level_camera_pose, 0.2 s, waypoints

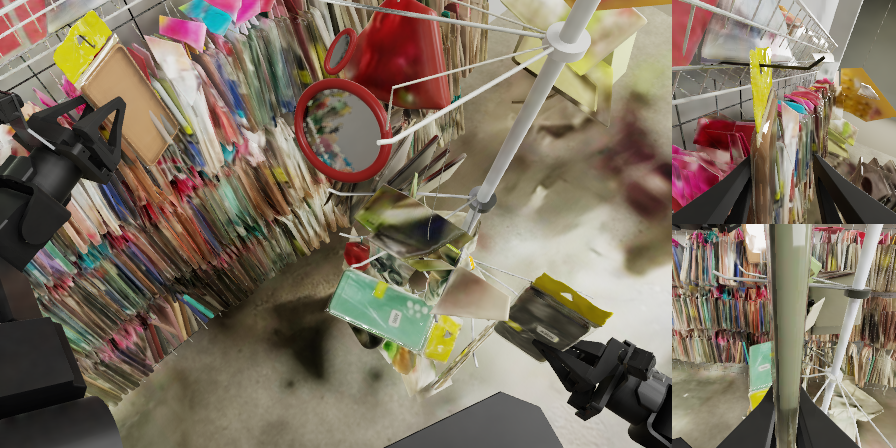R 276 667 156, -77 13 62, 63 0 78, 10. L -287 489 408, 38 -2 92, 90 -21 -38, 44. Camera 1380, 0 90 44, 100 0 0
R569667289423513562563500578010 L428622352538498592590479462044

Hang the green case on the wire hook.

R569667289423513562562500578000 L426623342537498593591481463044
